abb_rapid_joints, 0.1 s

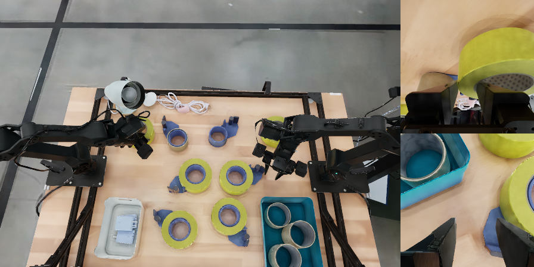R joints -14 76 43 -51 -31 -78, -28 -226 105, -47 22 -85, 43 90 0, 36. L joints 24 60 19 -16 -9 -17, 120 248 61, 37 -42 -83, 74 67 -1, 26. Camera -305 20 1040, 42 1 -91, 2 -100 0
T_ROB_R: MoveAbsJ [-13.7,76.3,43.3,-51.3,-31.1,-77.9], vmax, fine, tool0;
T_ROB_R: g_MoveTo 35.8;
T_ROB_L: MoveAbsJ [24.1,60.1,18.9,-15.7,-9.5,-16.7], vmax, fine, tool0;
T_ROB_L: g_MoveTo 25.6;

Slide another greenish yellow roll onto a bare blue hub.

T_ROB_R: MoveAbsJ [-19.6,80.1,46.1,-51.0,-31.5,-79.0], vmax, fine, tool0;
T_ROB_R: g_MoveTo 36.0;
T_ROB_L: MoveAbsJ [23.9,57.2,21.6,-20.5,-10.0,-16.8], vmax, fine, tool0;
T_ROB_L: g_MoveTo 0.0;
